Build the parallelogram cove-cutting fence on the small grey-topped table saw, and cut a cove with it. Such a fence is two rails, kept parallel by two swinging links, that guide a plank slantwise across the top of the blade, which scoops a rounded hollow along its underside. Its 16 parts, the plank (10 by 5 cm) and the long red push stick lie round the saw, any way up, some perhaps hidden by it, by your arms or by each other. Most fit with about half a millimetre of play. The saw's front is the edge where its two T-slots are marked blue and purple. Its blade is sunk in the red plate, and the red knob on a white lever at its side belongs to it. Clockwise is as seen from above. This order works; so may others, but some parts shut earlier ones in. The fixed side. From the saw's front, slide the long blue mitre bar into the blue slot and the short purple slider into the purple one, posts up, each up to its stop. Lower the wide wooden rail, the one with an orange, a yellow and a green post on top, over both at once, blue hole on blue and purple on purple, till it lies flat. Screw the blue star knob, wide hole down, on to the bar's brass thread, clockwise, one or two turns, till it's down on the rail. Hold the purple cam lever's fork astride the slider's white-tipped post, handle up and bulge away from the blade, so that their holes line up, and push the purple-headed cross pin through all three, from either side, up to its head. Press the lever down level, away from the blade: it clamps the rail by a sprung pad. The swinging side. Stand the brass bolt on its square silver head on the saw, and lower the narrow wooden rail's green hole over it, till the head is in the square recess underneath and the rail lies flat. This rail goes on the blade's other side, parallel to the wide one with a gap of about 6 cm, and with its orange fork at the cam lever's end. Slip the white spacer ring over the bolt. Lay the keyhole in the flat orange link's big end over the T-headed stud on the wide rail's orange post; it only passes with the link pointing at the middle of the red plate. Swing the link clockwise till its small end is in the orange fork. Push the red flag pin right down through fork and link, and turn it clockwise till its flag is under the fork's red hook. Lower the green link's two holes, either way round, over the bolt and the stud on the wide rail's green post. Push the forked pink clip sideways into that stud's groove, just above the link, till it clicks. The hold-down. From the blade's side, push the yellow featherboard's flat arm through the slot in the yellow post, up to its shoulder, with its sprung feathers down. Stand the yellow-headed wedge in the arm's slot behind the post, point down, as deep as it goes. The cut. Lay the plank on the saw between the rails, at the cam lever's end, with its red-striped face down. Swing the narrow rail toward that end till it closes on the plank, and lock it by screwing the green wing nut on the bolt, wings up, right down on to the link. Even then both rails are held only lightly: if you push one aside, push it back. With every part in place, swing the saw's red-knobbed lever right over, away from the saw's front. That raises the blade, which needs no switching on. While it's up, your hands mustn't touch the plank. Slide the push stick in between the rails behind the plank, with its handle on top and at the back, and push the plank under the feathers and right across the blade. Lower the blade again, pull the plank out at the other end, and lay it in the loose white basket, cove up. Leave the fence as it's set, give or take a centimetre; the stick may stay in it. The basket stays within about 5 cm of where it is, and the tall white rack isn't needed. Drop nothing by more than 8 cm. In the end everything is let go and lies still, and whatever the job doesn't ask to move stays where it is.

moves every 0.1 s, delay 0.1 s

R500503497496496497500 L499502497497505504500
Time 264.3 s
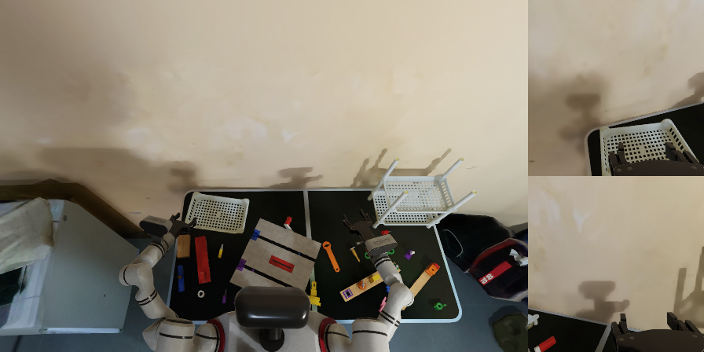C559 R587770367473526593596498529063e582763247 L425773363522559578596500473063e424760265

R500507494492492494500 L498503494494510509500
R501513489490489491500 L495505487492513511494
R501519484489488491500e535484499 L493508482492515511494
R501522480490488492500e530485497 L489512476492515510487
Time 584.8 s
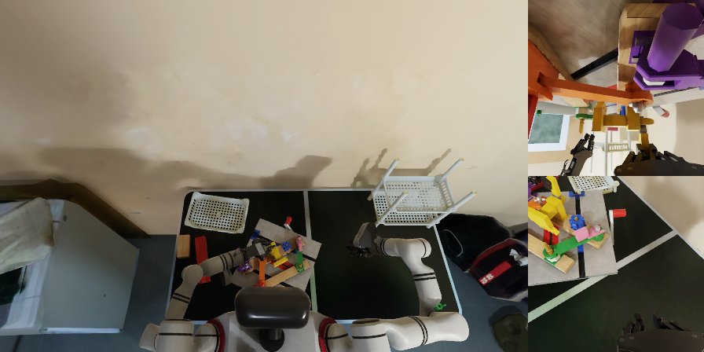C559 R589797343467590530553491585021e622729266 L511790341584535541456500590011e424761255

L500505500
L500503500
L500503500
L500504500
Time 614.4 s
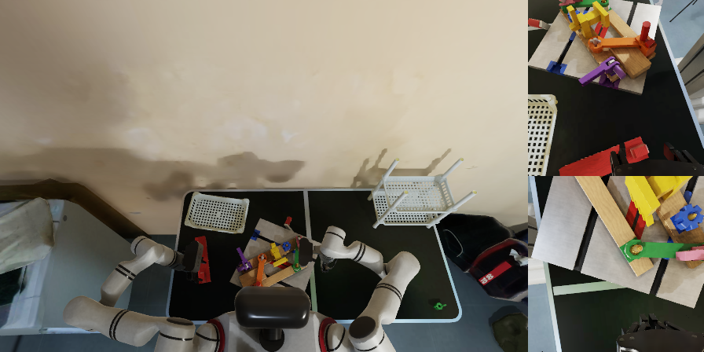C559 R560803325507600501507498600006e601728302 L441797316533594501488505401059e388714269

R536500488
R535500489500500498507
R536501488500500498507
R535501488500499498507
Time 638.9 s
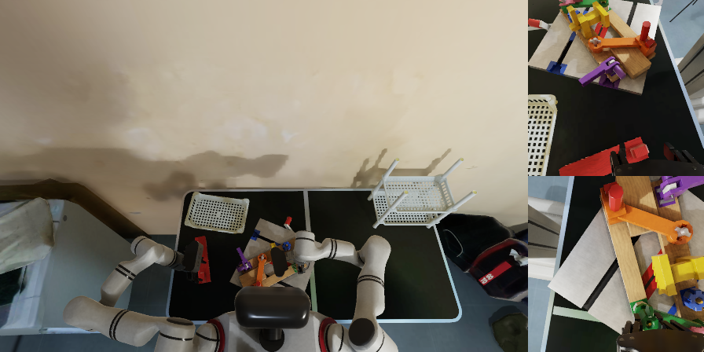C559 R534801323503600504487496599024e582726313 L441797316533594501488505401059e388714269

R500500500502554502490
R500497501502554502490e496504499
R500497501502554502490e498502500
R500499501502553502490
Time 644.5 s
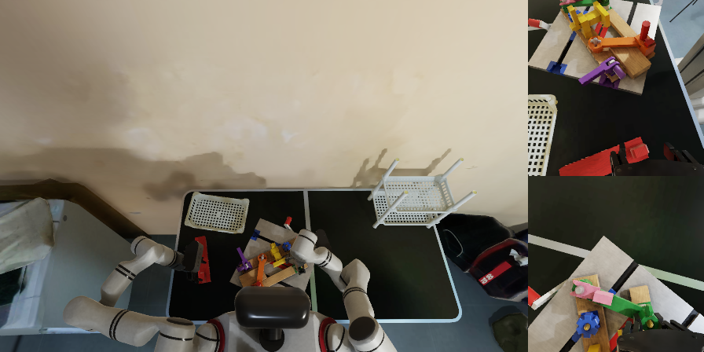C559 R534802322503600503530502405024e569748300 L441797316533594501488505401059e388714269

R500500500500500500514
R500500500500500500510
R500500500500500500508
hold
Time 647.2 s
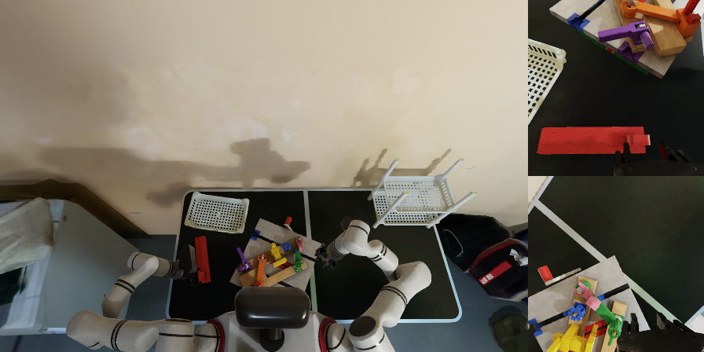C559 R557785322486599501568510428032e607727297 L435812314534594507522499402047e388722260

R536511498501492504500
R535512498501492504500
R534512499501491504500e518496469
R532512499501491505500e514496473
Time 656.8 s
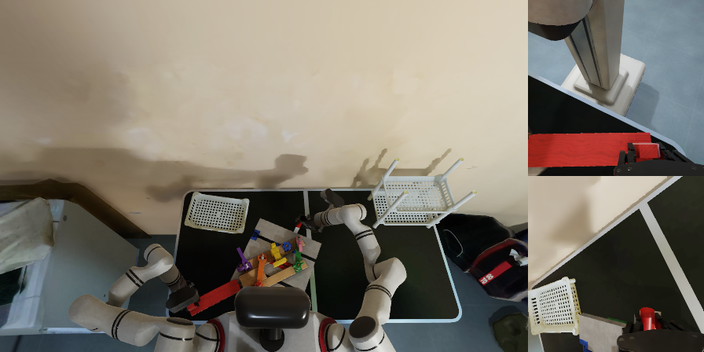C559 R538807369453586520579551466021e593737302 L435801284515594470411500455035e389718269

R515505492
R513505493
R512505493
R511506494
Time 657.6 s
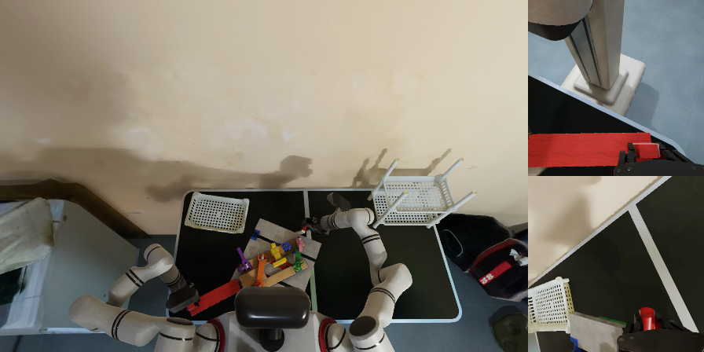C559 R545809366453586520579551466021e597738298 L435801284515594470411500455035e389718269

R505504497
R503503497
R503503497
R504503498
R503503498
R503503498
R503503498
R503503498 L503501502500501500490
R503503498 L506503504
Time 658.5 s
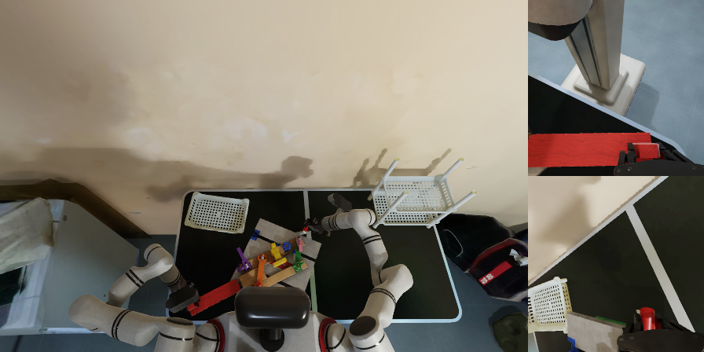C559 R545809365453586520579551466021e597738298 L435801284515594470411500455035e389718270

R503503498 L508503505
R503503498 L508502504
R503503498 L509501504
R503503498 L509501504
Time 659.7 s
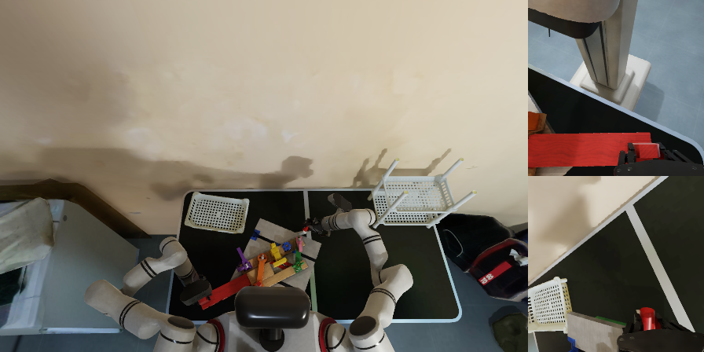C559 R545809365453586520579551466021e597738298 L445802290515594470411500455035e394722280

R503503498 L509501503
R503503498 L509501503
R503503498 L509500504
R503503498 L509500504
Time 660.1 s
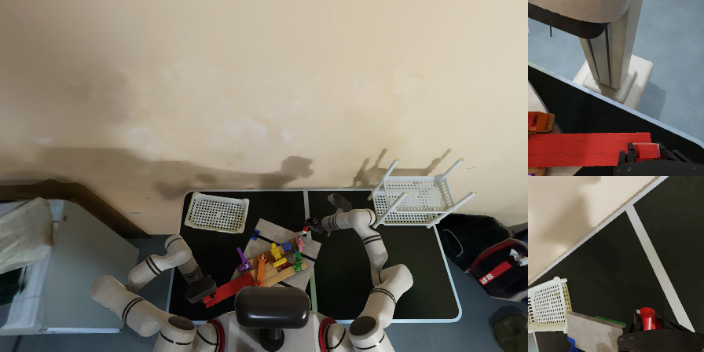C559 R545809365453586520579551466021e597738298 L448802291515594470411500455035e396724283

R503503498 L509500504
R503503498 L509500504
R503503498 L510501504
R503503498 L512501505
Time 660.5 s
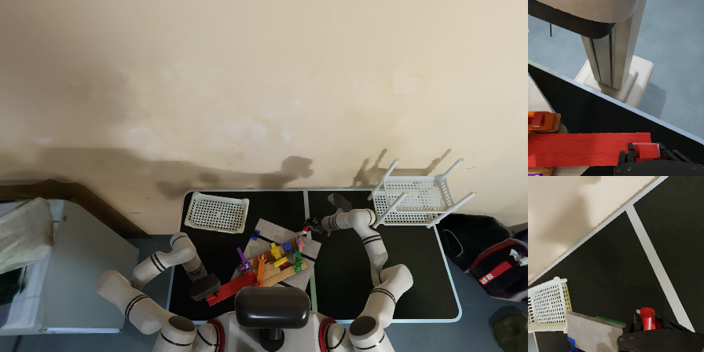C559 R545809365453586520579551466021e597738298 L451802293514594469411499455035e398725286

R503503498 L513500506
R503503498 L512500505
R503503498 L511500504
R503503498 L511500504
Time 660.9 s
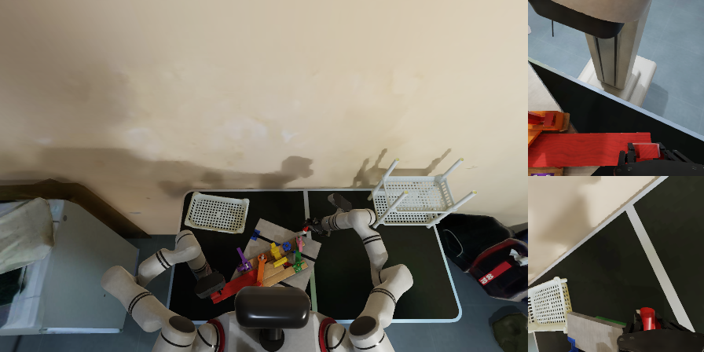C559 R545809365453586520579551466021e597738298 L455802295515594469411500455035e401726290

R503503498 L510500505
R503503498 L511500505
R503503498 L511500505
R503503498 L511501504
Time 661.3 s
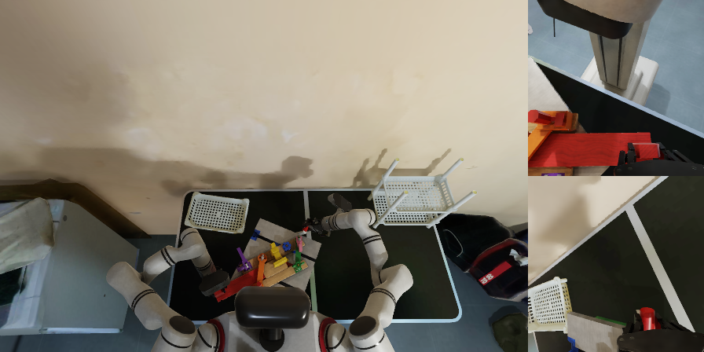C559 R545809365453586520579551466021e597738298 L459802297515594469411500455035e403726293

R503503498 L510501504
R503503498 L510500505
R503503498 L511500505
R503503498 L511500505
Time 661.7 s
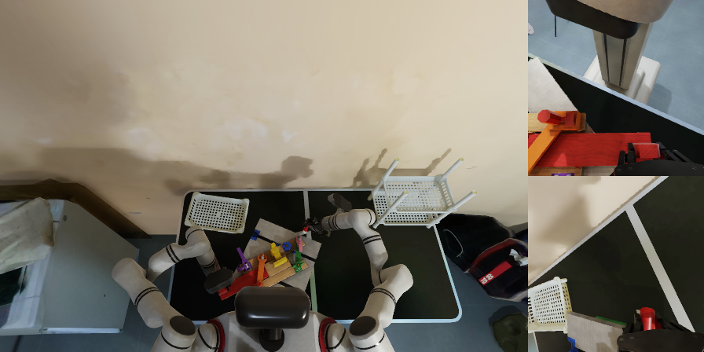C559 R545809365453586520579551466021e597738298 L462802298515594469411500455035e406727295

R503503498 L511500504
R503503498 L510500504
R503503498 L510501504
R503503498 L511501505
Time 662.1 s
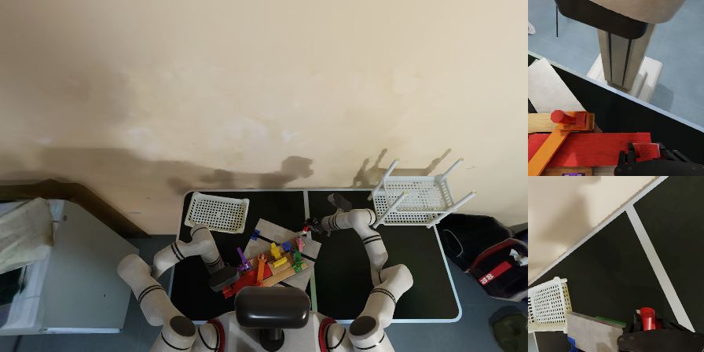C559 R545809365453586520579551466021e597738298 L466802300515594469411500455035e409727298

R503503498 L511500505
R503503498 L511500505
R503503498 L510500504e510505505
R503503498 L510500504
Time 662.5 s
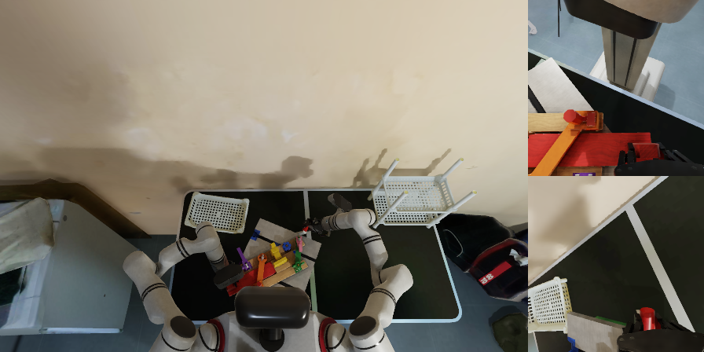C559 R545809365453586520579551466021e597738298 L469802302515594469411500455035e413728301

R503503498 L511500504
R503503498 L512500505
R503503498 L511500505
R503503498 L511500505
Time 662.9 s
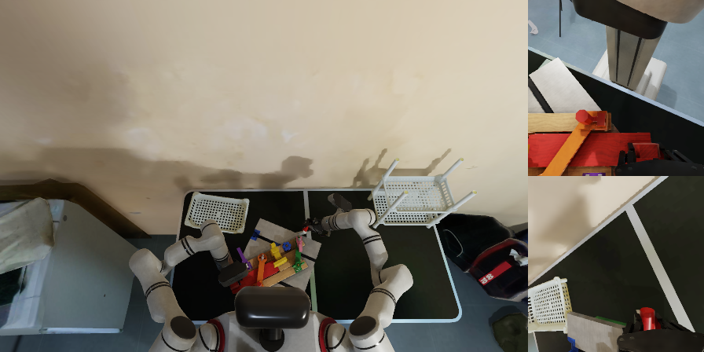C559 R545809365453586520579551466021e597738298 L473802304515594469411500455035e416729303

R503503498 L511501504
R503503498 L511501504
R503503498 L510500504
R503503498 L511500505
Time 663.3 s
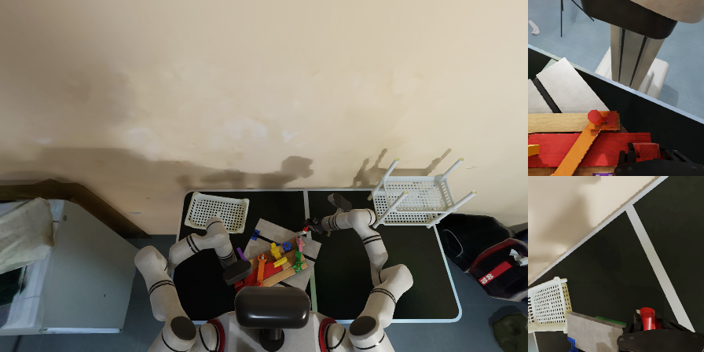C559 R545809365453586520579551466021e597738298 L477802305515594469411500455035e419729305

R503503498 L511500505
R503503498 L511500505
R503503498 L510500504
R503503498 L510501504
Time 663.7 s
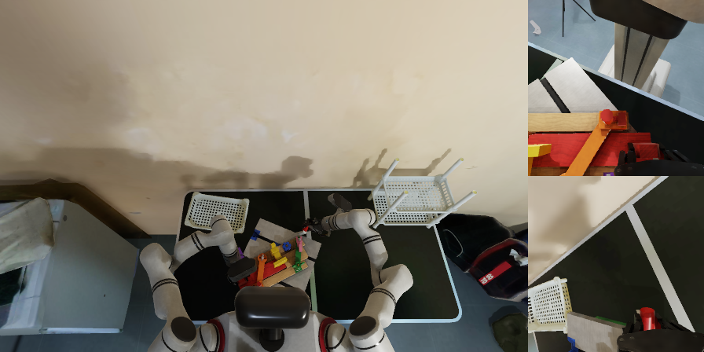C559 R545809365453586520579551466021e597738298 L480801307515594469411500455035e423729307

R503503498 L511501504
R503503498 L511500505
R503503498 L511500505
R503503498 L510500504
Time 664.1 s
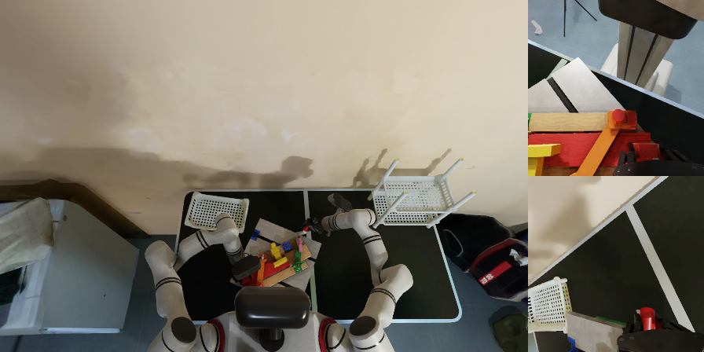C559 R545809365453586520579551466021e597738298 L484802309515594469411500455035e426728309

R503503498 L508500502
R503503498 L506500502
R503503498 L506501502
R503503498 L506501502
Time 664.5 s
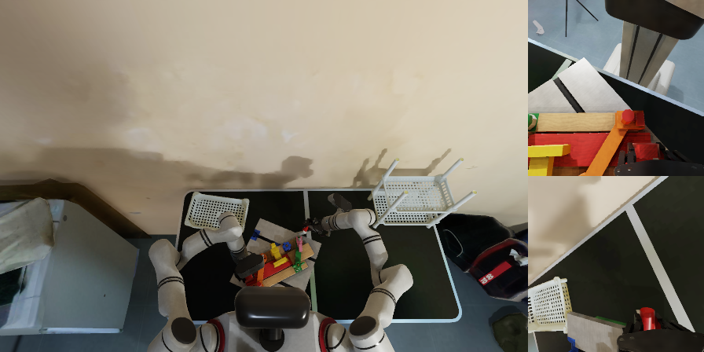C559 R545809365453586520579551466021e597738298 L486802310515594470411500455035e429728310

R503503498 L506500502
R503503498 L505500502
R503503498 L503500501
R503503498
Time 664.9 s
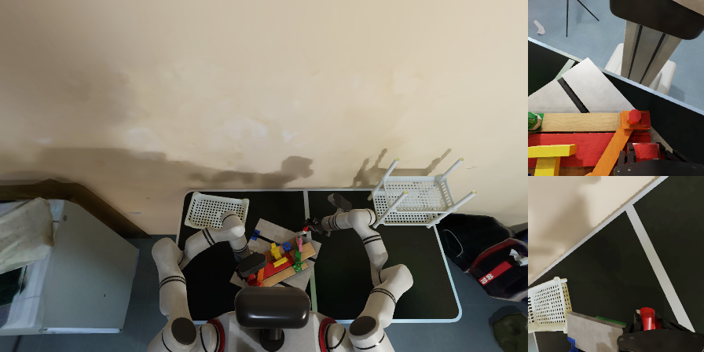C559 R545809365453586520579551466021e597738298 L488801311515594470411500455035e431728310

R503503498
R503503498
R503503498
R503503498
R503503498
R503503498
R496499501 L500501500500501500514
R490496504 L500501500500501500509
R482494508 L499490503500500500508
R475493511 L496479507
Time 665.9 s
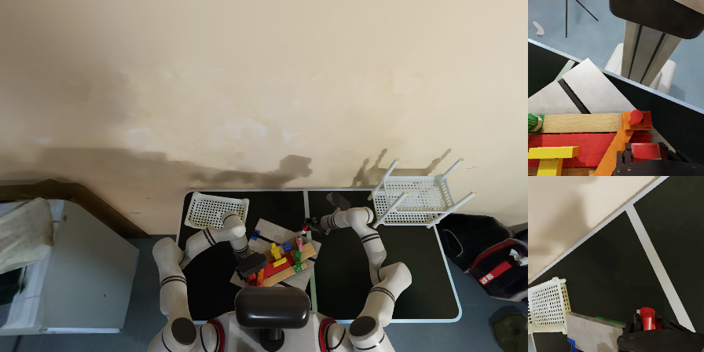C559 R544808366454587519580550466021e596738300 L489801311515594469410500456043e431727311

R475497511 L495476509
R477500510 L495479508
R485501506 L496487505
R488503505 L497495502
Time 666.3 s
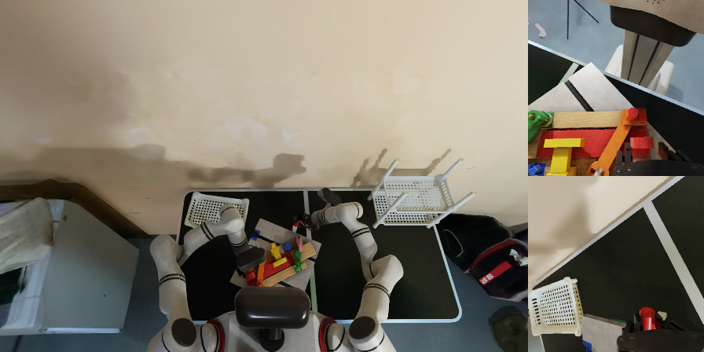C559 R535807370454586520579550466021e590736304 L488793314516594470410501456043e431723313

R488503505 L498499500
R488504505
R491503503
R492503503
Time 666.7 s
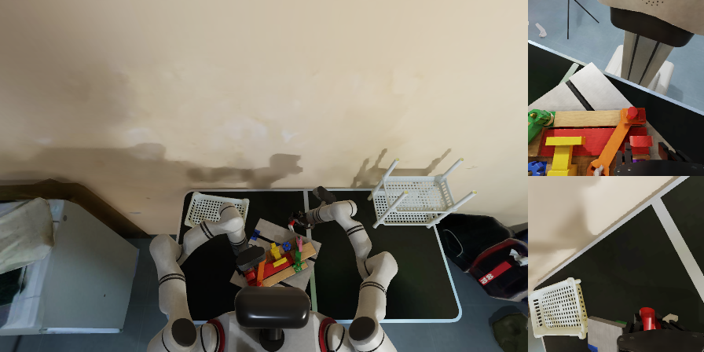C559 R531808372454586520579550466021e587736306 L487793314515594470410501456043e431723313

R493503502
R493504502
R493504502
R494503502
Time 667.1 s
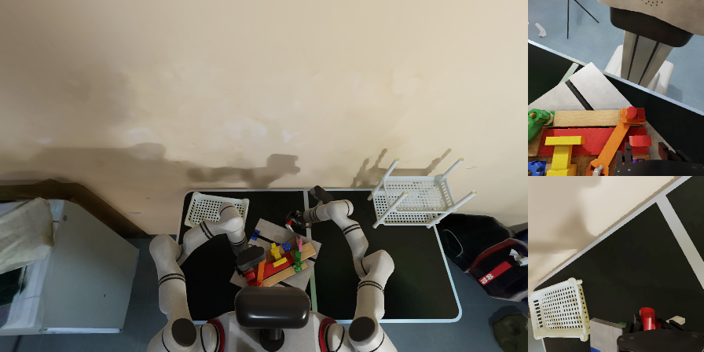C559 R528809373454586520579550466021e584736307 L487792314515594470410500456043e431722313

R496502501
R498501500
hold
hold
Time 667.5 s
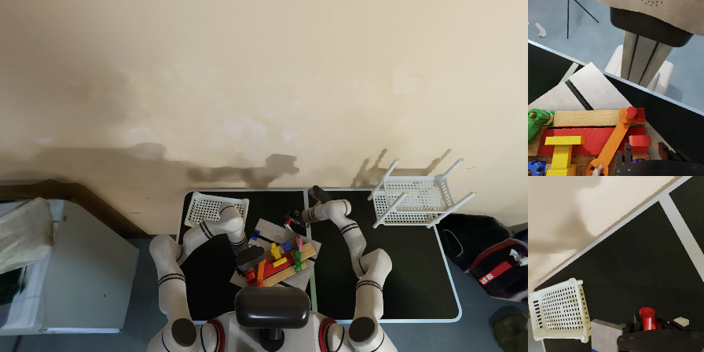C559 R527810373454586520579550466021e583736307 L487792314515594470410500456043e431722313

hold
R499501500500500500514
R499501500500500500511
R499500500500500500509
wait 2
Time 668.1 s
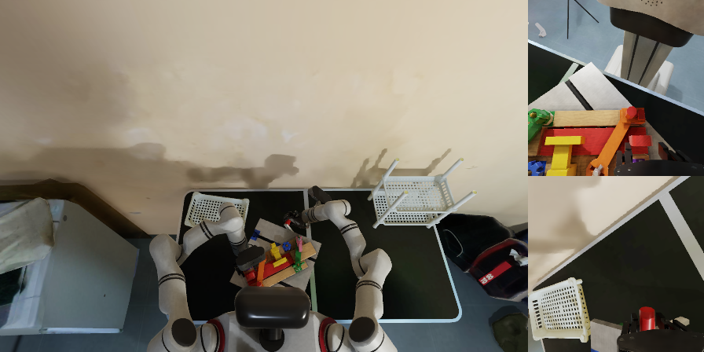C559 R527810373454587520579550466031e583736307 L487792314515594470410500456043e431722313

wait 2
R504491498
R509483496
R513481496
R513483496
R507490497
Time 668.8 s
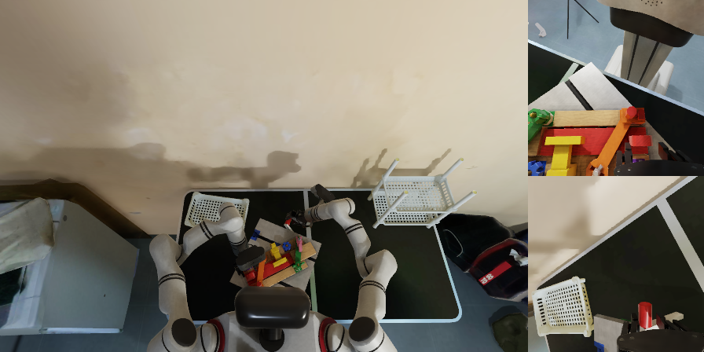C559 R529804372454586520580550466031e586735307 L487792314515594470410500456043e431722313

R504498498
hold
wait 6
R502492497496505498500 L497489500501496500500
R504485494492510495500 L495479501502492500500
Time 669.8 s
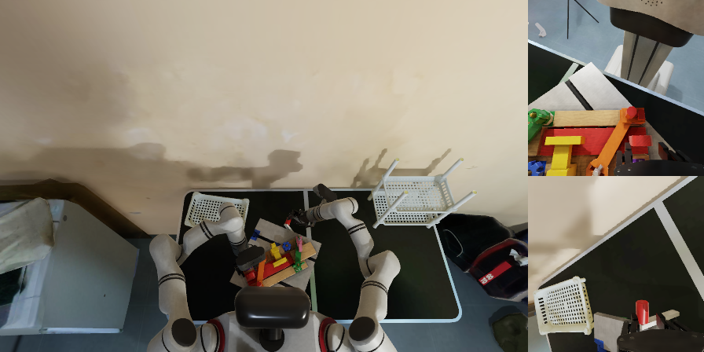C559 R531802371455587519579549463031e588734307 L487792314516594470411500455043e430722312

R508479489491511492509 L482482502504489499500
R512478483491511492509 L471489502505487499500
R516480479492511492512 L464498502504486500500
R517483477493511492508 L465503503503488499500
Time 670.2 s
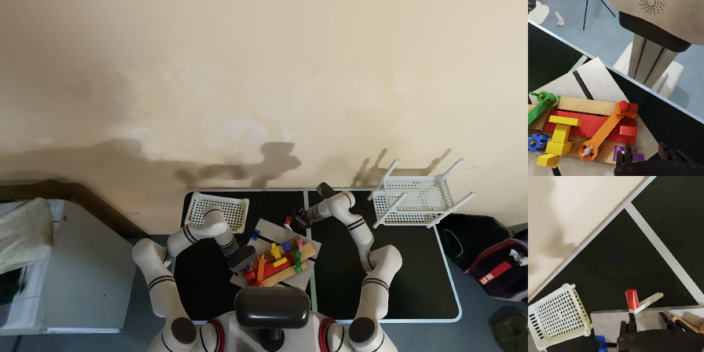C559 R534794365466593514575536444040e589729309 L479785314520595478419504441043e419720308

R518487475493510492513 L464507503502489499500
R519490474493511493509 L464509503502490499500
R519495473494512492513 L465510502502490499500
R519500472494512492509 L465511502502490499500e474510466
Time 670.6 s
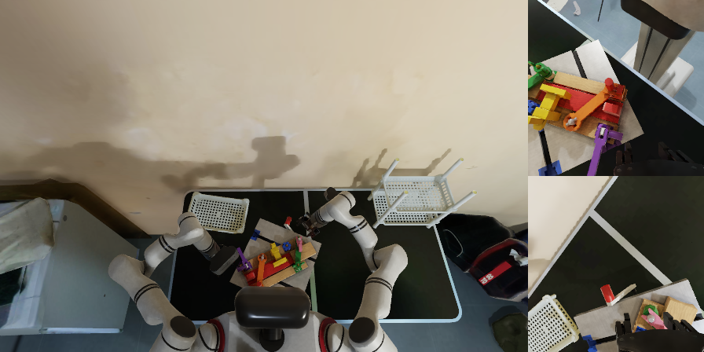C559 R542789355478597509567522429054e591726309 L465788315525596484429507430043e405722297

R518508473493512491506 L465512502502490499500e477510465
R517513477494513491500 L468512500502490499500
R509510486496508494500 L480508500502493499500
R504513491497506496500 L483507501501494499500
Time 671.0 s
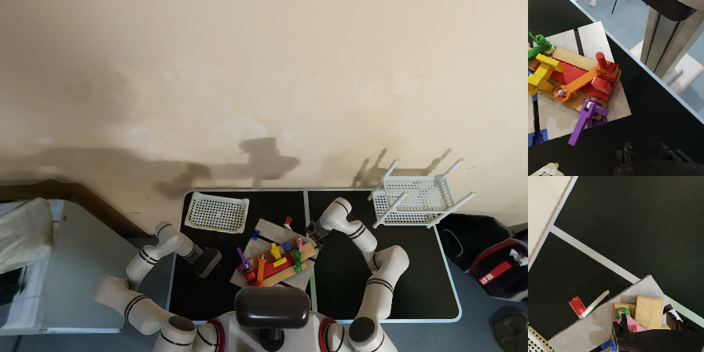C559 R549792345491599504555508417061e592727308 L453792315528596491438510422043e397724284

R503516494498507495500 L483507502501493498500
R503516494497506495500 L482507501501493499500
R502513496498505497500 L486506501501494499500
R500507498499503498500 L491504501501496499500
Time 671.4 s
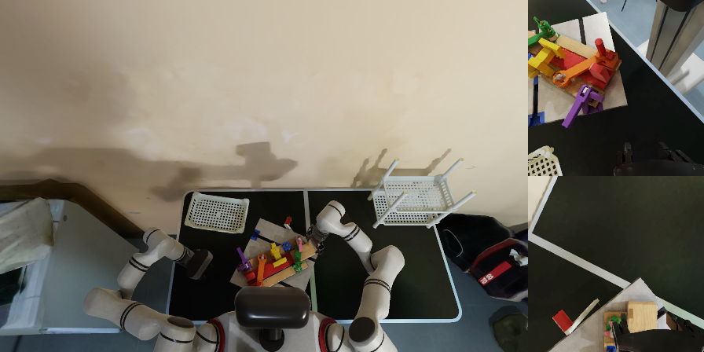C559 R551798343497600501547502412061e590729308 L446794315530595495445513417043e394725277

R499507499 L493503501501496499500
R499508500500501499500 L494503502501495499500
R499508500 L494503501501495499500
R499508500499502500500 L494503501501495499500
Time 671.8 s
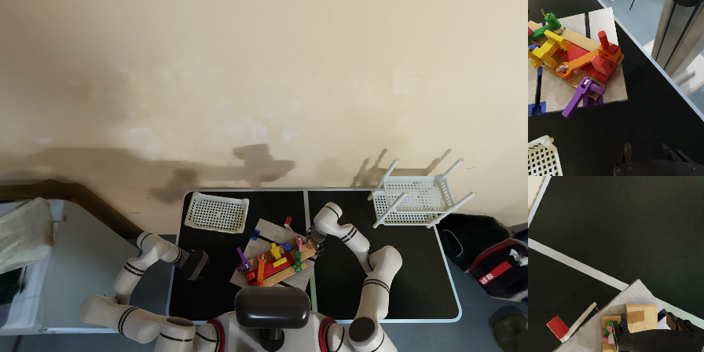C559 R551800342499600501546501411061e589731308 L444795315532595498450515414043e392726273

R499508500 L494503501501495499500
R499508501 L494503501501495499500
R499505500 L496502501501497499500
R499502500 L498501500
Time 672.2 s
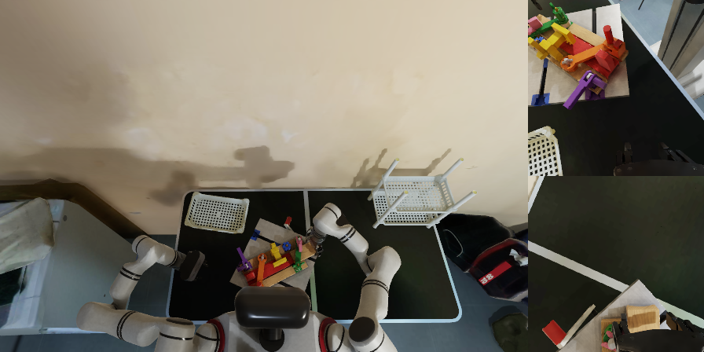C559 R551803342499600500544500410061e589732308 L442796315533594501456516412043e391726269

L500500501
hold
hold
R499506501
R499510501
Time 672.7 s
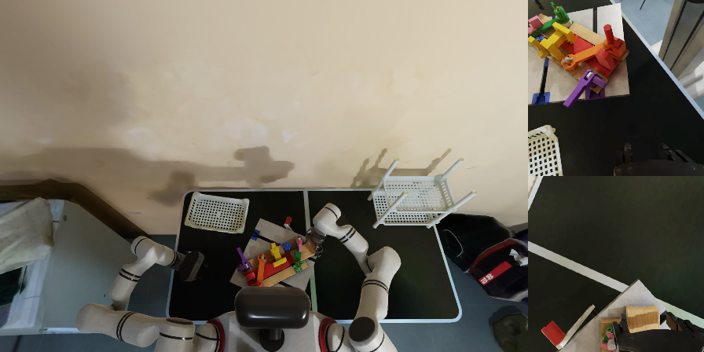C559 R551804342499600500544500410061e588732308 L441797315534594501457517411043e391726268

R500510500500501499500
R500507500
R499506500
R500507500
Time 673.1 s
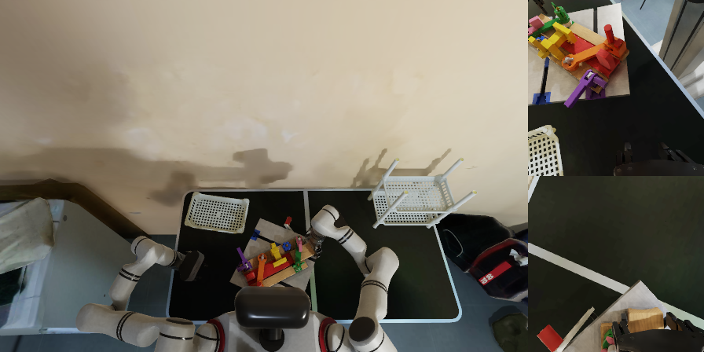C559 R551807342500600500544500410061e588733307 L441796316534594501457517411043e391726268

R500508500
R500508500
R500505500500500500460
R500502500500500500460
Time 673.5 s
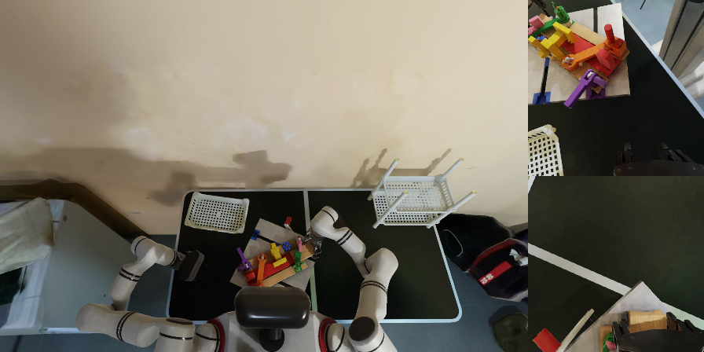C559 R550809342500600500544500410056e587734307 L441796316534594502457517411043e391726268

R500501500500500500460
R500501500500500500460
R500501500500500500460
hold
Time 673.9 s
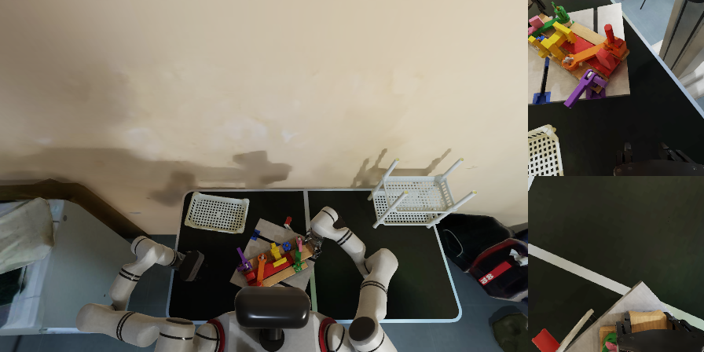C559 R550809342500600500544500410052e588734306 L441796316534594502457517411043e391726268

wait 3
R503501501
R506500503
R508500504
R510500505
R508500504
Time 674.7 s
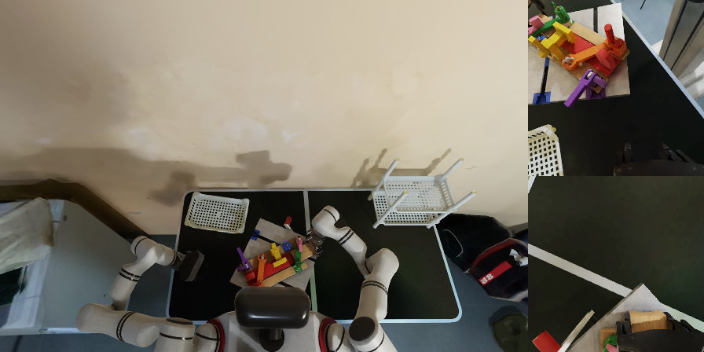C559 R552809343500600500544500410052e588734306 L441796316534594502457517411043e391726268

R508500503
R508500504
R510500504
R510500504
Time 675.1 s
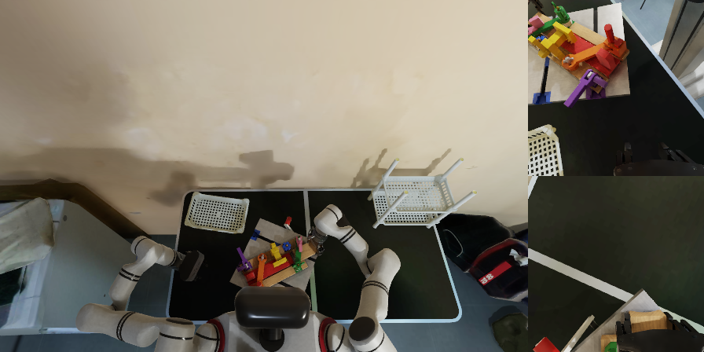C559 R554809344500600500544500410052e589734306 L441796316534594502457517411043e391726268

R509500504
R508500504
R509500504
R510500504
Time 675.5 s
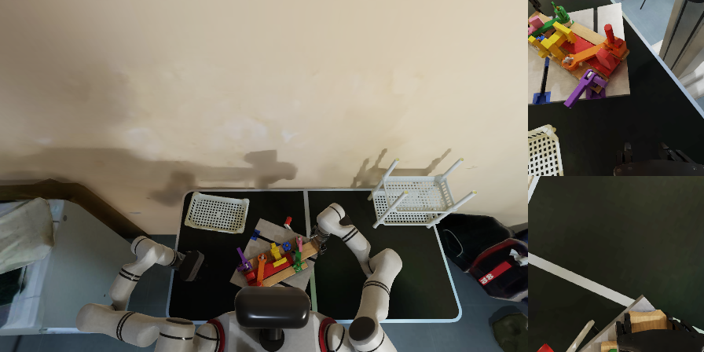C559 R556809345500600500544500410052e590733306 L441796316534594502457517411043e391726268

R510500504
R509500504
R509500504
R509500504
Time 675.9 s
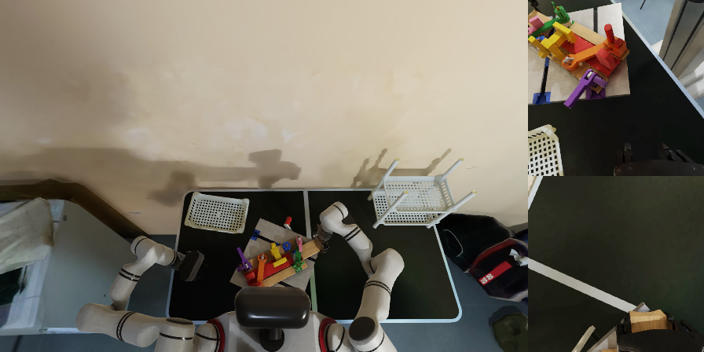C559 R559809347500600500544500410052e591732306 L441796316534594502457517411043e391726268

R509500504
R509500504
R509500503
R509500503
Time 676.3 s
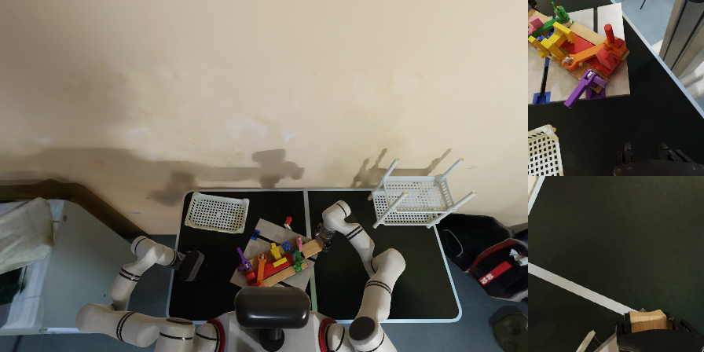C559 R561809348500600500544500410052e592732306 L441796316534594502457517411043e391726268

R509500504
R510500504
R511500504
R509499503
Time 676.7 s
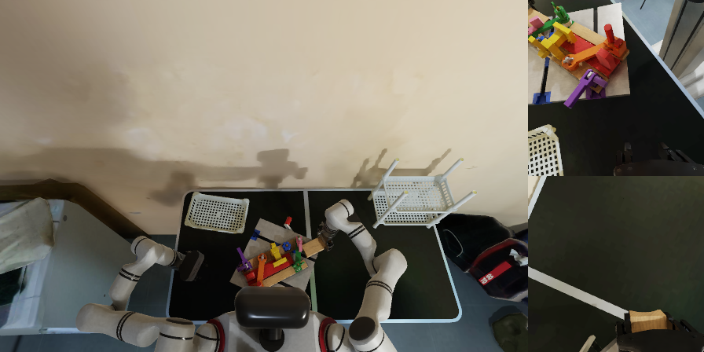C559 R564810349499600500544500410052e593731306 L441796316534594502457517411043e391726268

R505500502
R502500501
hold
R502500501
